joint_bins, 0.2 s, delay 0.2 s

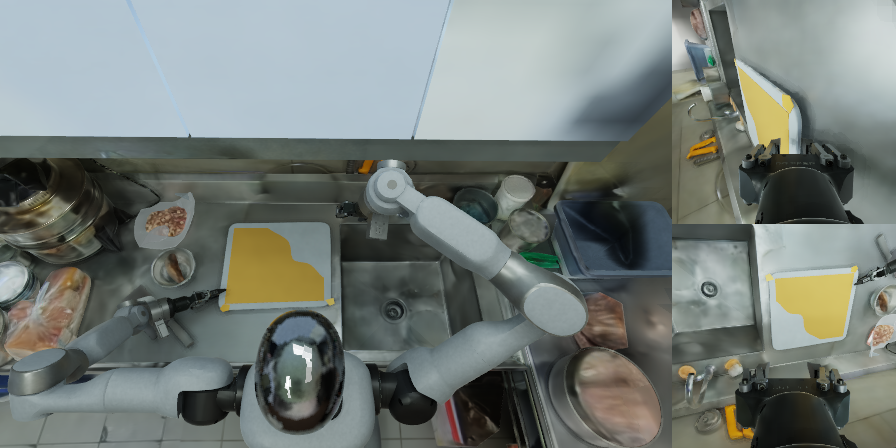R joints -94 -51 92 104 27 32 -69, 433 -95 429, 35 24 -91, 0 97 26, 60. L joints 39 5 50 -93 61 -21 -46, 368 343 26, 47 -77 -44, 0 50 -87, 33. Camera -97 -39 1279, 52 -2 -86, -1 -100 2

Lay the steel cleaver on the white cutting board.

128 128 128 128 128 128 128 149 128 128 128 137 131 124 119 81
